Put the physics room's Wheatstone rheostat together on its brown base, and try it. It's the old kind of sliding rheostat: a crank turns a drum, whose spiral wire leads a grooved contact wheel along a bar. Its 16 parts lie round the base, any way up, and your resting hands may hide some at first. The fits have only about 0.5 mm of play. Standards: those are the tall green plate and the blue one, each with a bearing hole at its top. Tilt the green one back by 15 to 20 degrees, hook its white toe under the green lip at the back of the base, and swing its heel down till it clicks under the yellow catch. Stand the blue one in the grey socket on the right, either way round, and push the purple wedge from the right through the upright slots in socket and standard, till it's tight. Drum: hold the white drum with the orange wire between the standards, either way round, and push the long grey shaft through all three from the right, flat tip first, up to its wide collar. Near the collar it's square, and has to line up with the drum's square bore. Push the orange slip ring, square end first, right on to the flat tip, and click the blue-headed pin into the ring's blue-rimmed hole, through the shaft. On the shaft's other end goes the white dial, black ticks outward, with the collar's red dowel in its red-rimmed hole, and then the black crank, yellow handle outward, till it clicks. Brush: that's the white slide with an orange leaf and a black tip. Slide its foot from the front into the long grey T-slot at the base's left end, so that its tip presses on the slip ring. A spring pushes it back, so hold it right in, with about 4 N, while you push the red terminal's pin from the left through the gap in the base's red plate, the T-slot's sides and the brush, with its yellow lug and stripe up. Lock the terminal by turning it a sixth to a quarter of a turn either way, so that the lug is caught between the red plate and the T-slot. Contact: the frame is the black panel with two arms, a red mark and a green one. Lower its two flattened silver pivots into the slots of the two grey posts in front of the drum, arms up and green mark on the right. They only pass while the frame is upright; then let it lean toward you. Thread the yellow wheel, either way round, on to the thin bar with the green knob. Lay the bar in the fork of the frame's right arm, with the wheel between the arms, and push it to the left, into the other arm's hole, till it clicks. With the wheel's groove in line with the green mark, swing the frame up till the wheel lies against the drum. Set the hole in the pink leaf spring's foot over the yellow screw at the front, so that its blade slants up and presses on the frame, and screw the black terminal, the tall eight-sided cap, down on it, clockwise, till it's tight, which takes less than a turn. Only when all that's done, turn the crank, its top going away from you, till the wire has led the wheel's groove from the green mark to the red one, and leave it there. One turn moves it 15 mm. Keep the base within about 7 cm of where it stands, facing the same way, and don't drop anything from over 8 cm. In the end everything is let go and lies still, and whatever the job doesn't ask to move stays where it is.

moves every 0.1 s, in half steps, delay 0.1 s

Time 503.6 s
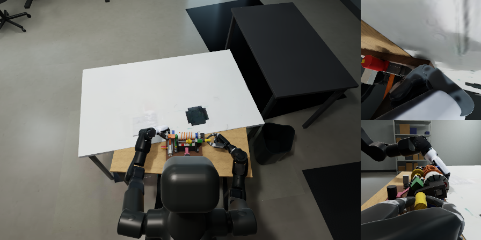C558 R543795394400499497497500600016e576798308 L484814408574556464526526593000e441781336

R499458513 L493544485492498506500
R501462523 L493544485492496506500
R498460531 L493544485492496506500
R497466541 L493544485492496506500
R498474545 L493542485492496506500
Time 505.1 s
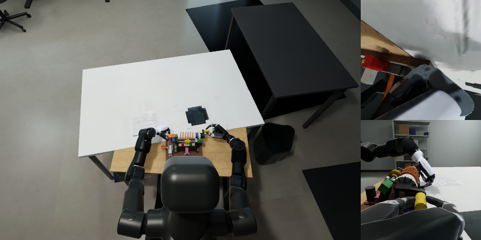C558 R542797410400499496496498600016e577788323 L484814408574556463526526593000e441781336

R501524490 L493542485492496506500
R501522484 L493542485492496506500
R500518480 L493542485492496506500
R501520479 L493544485492498506500
R501514484 L493544485492498506500
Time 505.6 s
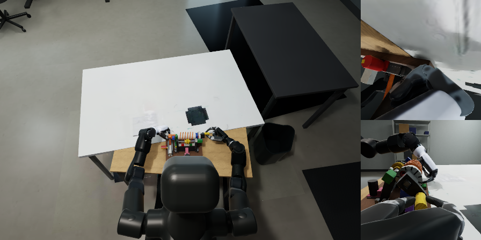C558 R543801407400499496496499600016e577790321 L484814408574556464526526593000e441781336

R500508486 L493544485492498506500
R501506484 L493544485490496504500
R501506482 L491544483490496504500
R500506483 L493542485492496506500
R500504483 L493542485492496506500
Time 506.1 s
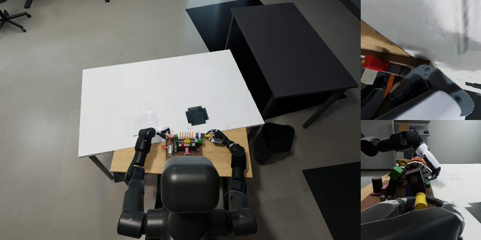C558 R543803404400500497497499600016e577793317 L484814408574556463527525593000e441781336

R500502489 L493544485492496506500
R500502494 L493544485492496506500
L493544485492496506500
L493544485492496506500
L493544485492496506500
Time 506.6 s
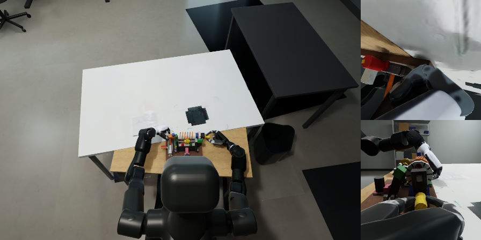C558 R543803403400500497497498600016e577794315 L484814408574556464526525593000e441781336

L493544485492496506500
L493544485492496506500
L493544485492496506500
L493542485492496506500
L493542485492496506500
L491544483492496506500
L491544483492498506500
R501498484 L493544485492498506500
R501494470 L493544485492498506500
R502488463 L491544483490496504500
R501482465 L491544483490496504500
R499472472 L493544485490496504500
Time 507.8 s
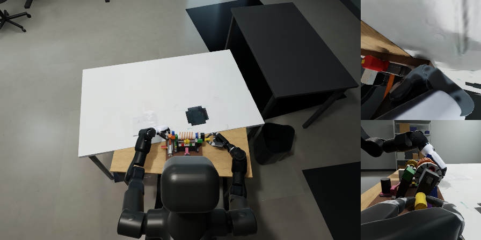C558 R543802398400500497497499600016e577797311 L484814408574556464527525593000e441781336

R499466477 L493544485490496504500
R498462487 L491544483492496506500
R498458496 L493542485492496506500
R500458506 L493544485492496506500
R500456514 L493544485492498506500
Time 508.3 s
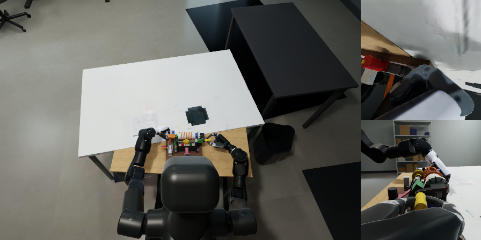C558 R543795394400499497497501600016e577798308 L484814408574556464526525593000e441781336

R498458526 L490544485492498506500
R498458534 L493544485492496506500
R498466542 L493544485490496504500
R498474548 L491544483490496504500
R498488551 L493544485490496504500
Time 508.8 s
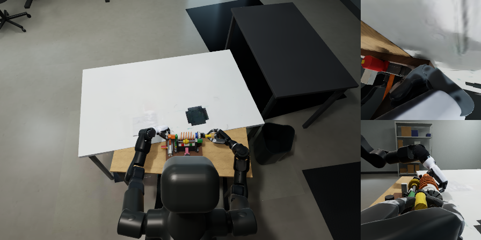C558 R543788399400499495495499600016e578795313 L484814408574556464527525593000e441781336

R498502551 L493544485492496506500
R497514544 L491544483492496506500
R498522540 L493544485490496507500
R498530531 L493544485489496506500
R499534524 L491544483490496504500
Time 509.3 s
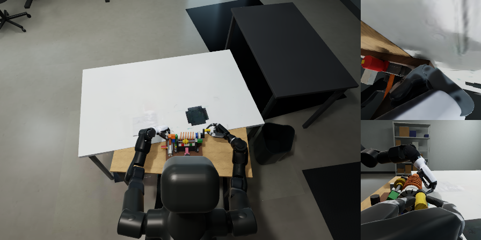C558 R543790408400498496496498600016e577790321 L484814408575556464527525593000e441781336

R498536514 L491544483492496506500
R499538507 L491544483492496506500
R498538496 L491544483492496506500
R500536489 L493544485492498506500
R501534479 L493544485492498506500
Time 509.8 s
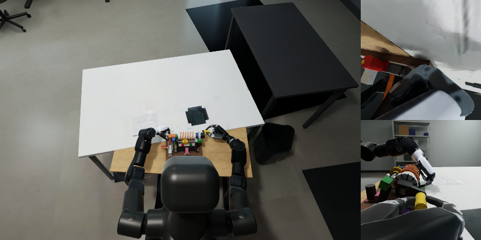C558 R543798410400499497497498600016e577789323 L484814408575556464526525593000e441781336

R502532472 L493544485492498506500
R501524465 L493544485489496506500
R502518460 L491544483489496506500
R502508458 L491542483492496506500
R502498458 L493542485492496506500
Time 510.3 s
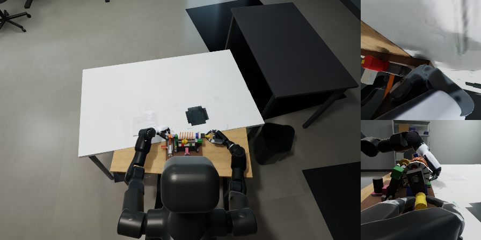C558 R543803403400499497497499600016e577794316 L484814408574556464527525593000e441781336

R500486462 L491544483492496506500
R501478465 L491544483492498506500
R501470473 L493544485492498506500
R501466479 L493546485490498504500
R498460490 L491544483489496506500
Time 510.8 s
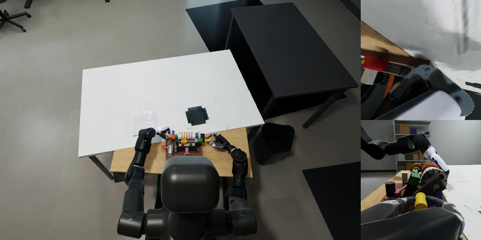C558 R543799395400499497497500600016e577798308 L485814408574556464527525593000e441781336

R500458497 L491544483490496507500
R500458508 L491542483490496507500
R500456517 L491542483492496506500
R499458527 L491542483492498506500
R498458537 L491544483492498506500
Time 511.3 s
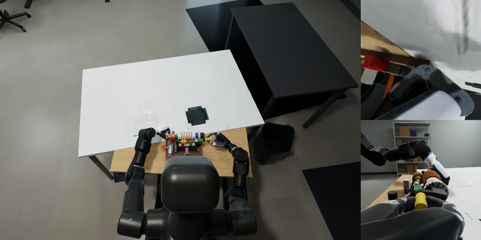C558 R543792395400498497497501600016e578797309 L485814408575556464526525593000e441781336

R498468542 L493546485492498506500
R498476548 L491546483492496506500
R498492551 L491546483490496507500
R498504548 L491546483490496507500
R498504531 L491546483490496507500
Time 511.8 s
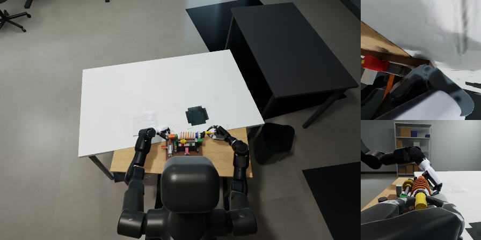C558 R543787403400498496496498600016e578793317 L485814408575556464527525593000e441781336

R499512524 L491544483490496507500
R499516521 L491544483492496506500
R498518523 L491544483492498506500
R498512514 L491544483490498507500
R499510510 L491546483490498507500
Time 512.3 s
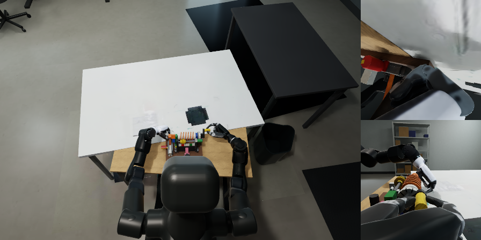C558 R543790409400498497497499600016e577790321 L485814408575556464526525593000e441781336

R499510510 L491546483490496504500
R499514510 L491544483492496506500
R500514508 L491544483492496506500
R500514508 L491544483490496507500
R499510507 L491546483489498506500
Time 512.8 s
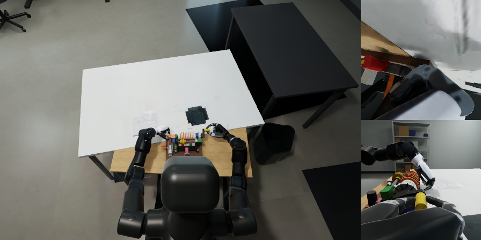C558 R543793410400498497497499600016e577789323 L485814408575556464526525593000e441781336

R499504504 L491546483490498504500
L491544483492496506500
L491544483490496507500
L491546483490496507500
L491546483490496507500
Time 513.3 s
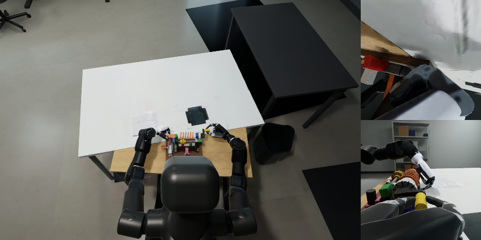C558 R543794410400498497497499600016e577789323 L485814408575556464527525593000e441781336

L491546483490496507500
L491546483490496507500
L491546483492498506500
L491546483490498507500
L491544483490496507500
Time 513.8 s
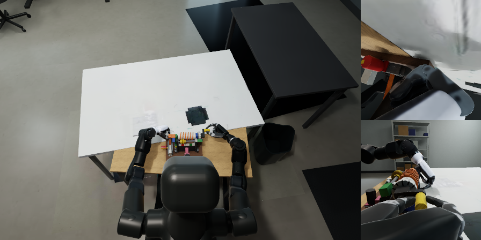C558 R542794410400499497497499600016e577789323 L485814408575556464527525593000e441781336

L491544483492496506500
L491544483490496507500
R500500500500498500530 L490536488490498507500
R500500500500500500530 L490528490492498506500
R526498502500500500519 L490520496492496506500
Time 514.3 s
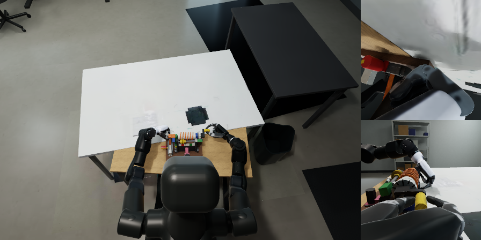C558 R542795410400499497497499600025e577788323 L485814408574556464526525593000e441781336

R552494503500500500505 L490512499492496506500
R569488486503502491500 L489506503493496504500
R573478470505506486500 L489498506496498504500
R552482472505506489500 L490498504
R541492457504506487500 L493492504
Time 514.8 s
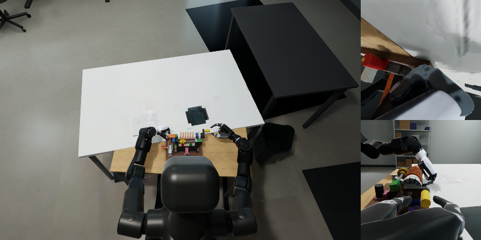C558 R553791407400507497497496600034e584789319 L484814408574556462526529592000e442779337

R537490441505506483500 L494484503
R536484430507504481500 L496478502
R544486428505506480500 L485474507
R549486431507506479500 L475472512
R549484434507506479500e555506434 L469472515
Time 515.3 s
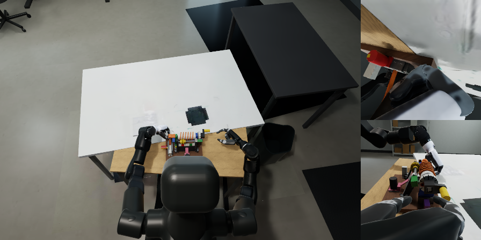C558 R559787395402520501499492600034e591793308 L483812408573556461525531592000e440779337

R551484435507508479500e558500434 L460468498507496501500
R554484432505508477500 L451464479511494500500
R548486432504506479500 L447468469513494501500
R548484435505506480500 L440482456511492503500
R548484435507506479500 L438482449511492503500
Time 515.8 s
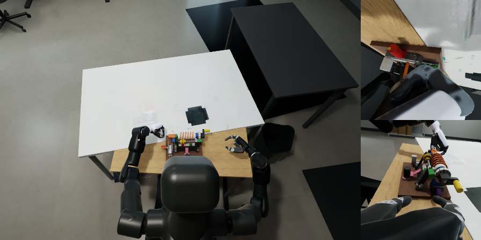C558 R569783380407536507502486599034e601793295 L475804405574559467523524594000e433781334

R548484435507506479500 L436480445514492502500
R533492457502504486500 L455492463509494503500
R533492457501504487500 L457492464507494501500
R536486448502506483500 L452482457510494501500
R542482438505506480500 L446476446514494502500
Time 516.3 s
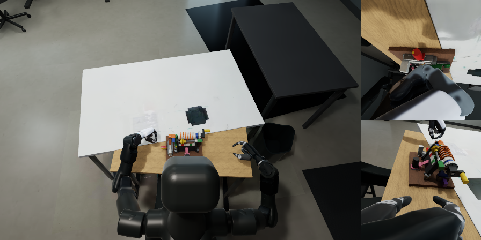C558 R577779369413548512504481598034e609791284 L464799395574562476519515597000e423787323

R530490457502504486500e534478450 L458488463507494501500
R529492458501504487500e533476448 L459490461507496501500
R533488451504504484500 L455482454510496501500e454504450
R538484440504504482500 L448476445513494501500e446504438
R527490460503504489500 L457488464507494501500
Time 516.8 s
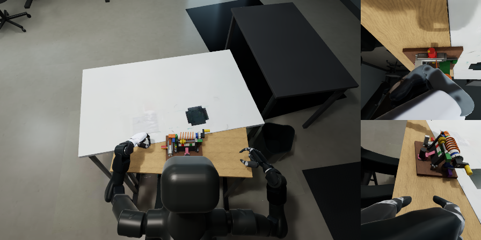C558 R585775358420558518505477597034e615786272 L455793385574565485516505599000e415790313

R520494467501502490500 L458486466509494503500
R519492468503502489500 L455480457511494503500
R522488463503502489500 L449474446513494501500
R515492473501502493500e515480464 L460486464507494501500
R511496477500500494500e513480469 L461488463507494501500
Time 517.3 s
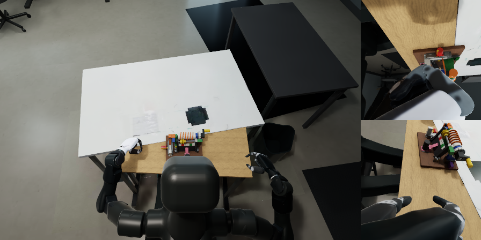C558 R591772351427564522506473596034e618783264 L444788376574567494511496599000e406790301

R512496478501500493500 L456480456511496500500
R514494477501500493500 L449476446516494501500
R510494484 L462488464509494503500
R503496491 L465490461506496503500e468488444
R498498496 L461480457510496501500e466484434
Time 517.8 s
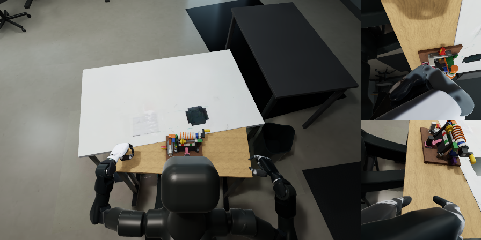C558 R593772347430567522505473596034e620780259 L435784367574567503507488599000e401790289

R497498497 L449478452513494504500
R497496497 L462490464507496504500
R497496497 L474494470504496501500
L478490474504498501500
L477488475506498500500
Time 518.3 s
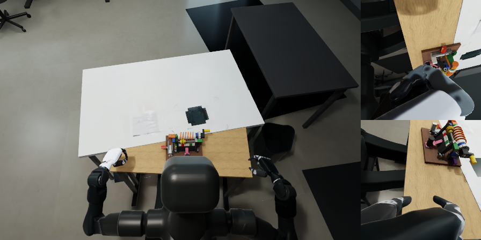C558 R593772346429567522504473596035e620780258 L427779358573567511504480598000e396789277

L481490479504498501500
L487494485e488488472
L491494489503500500500e488488475
L490494488
L490494488503500500500
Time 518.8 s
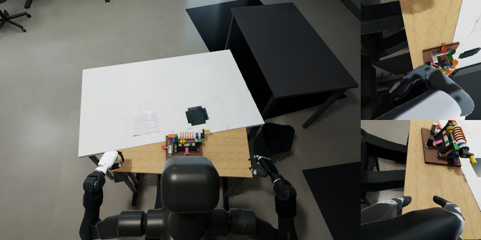C558 R593772346429567522504473596035e620780258 L423778355573567514503477597000e395787272

L490494488504498501500
L491494489
L496496493
L500496497
hold
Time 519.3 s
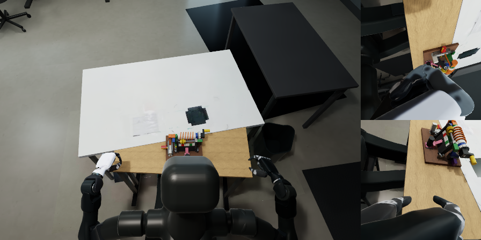C558 R593772346429567522504473596035e620780258 L421777353572568516502476597000e395787268

hold
hold
hold
hold
hold
hold
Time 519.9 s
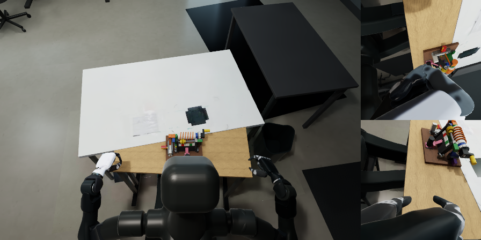C558 R593772346429567522504473596035e620780258 L421776353572568516502475597000e394787268

hold
hold
hold
hold
hold
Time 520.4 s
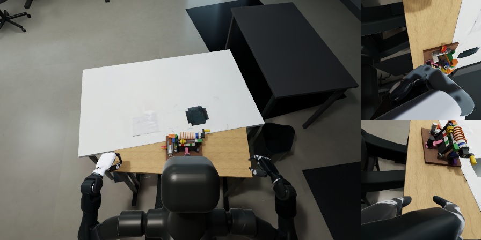C558 R593772346429567522504473596035e620780258 L421776353572568516502475597000e394787268

hold
hold
hold
hold
hold
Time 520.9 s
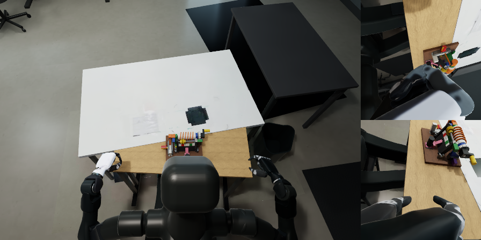C558 R593772346429567522504473596035e620780258 L421776353572567516502475597000e394787268

done
